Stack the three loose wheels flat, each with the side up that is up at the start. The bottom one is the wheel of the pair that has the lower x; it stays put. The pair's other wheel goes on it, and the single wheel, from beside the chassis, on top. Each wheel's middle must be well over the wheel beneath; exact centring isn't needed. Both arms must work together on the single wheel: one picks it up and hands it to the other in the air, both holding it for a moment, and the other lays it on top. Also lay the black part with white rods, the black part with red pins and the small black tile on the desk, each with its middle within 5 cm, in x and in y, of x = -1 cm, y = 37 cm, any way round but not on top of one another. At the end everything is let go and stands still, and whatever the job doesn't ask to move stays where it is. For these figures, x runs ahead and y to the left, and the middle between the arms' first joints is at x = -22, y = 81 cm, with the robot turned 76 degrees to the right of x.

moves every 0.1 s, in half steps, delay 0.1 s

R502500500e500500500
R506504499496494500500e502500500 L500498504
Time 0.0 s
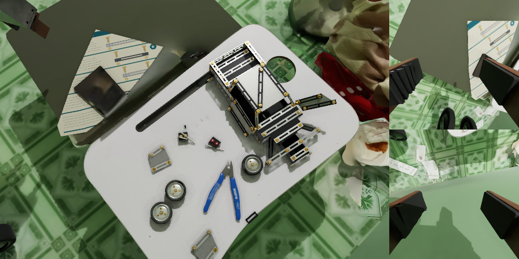C573 R520591170503600502586497551072e466569191 L407653356522597511592484463072e361632296

R512506503492486501500e500500500 L500498504
R517506506490480501500e500498500
R523508508486474501500e500496500
R529510511484466502500e498496502
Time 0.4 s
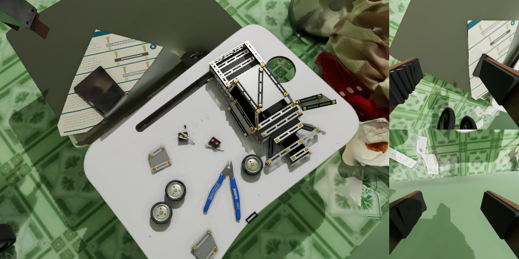C573 R525592172503600494577501564072e466569191 L407653356522597511592484463072e361632296

R534512517480460502500e498496502
R539514522478456502500e496494502
R541516528476448503500e496494504
R544518534474444503500e494494505
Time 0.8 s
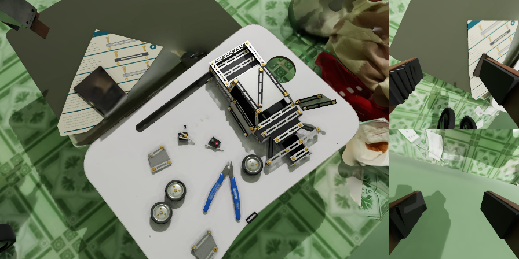C573 R534594177508598480549514586072e465567192 L407653356522597511592484463072e361632296

R545522542472438505500e494492505
R545524550471434507500e494492505
R544526556469430507500e494492505
R539530566469426507500e492492505
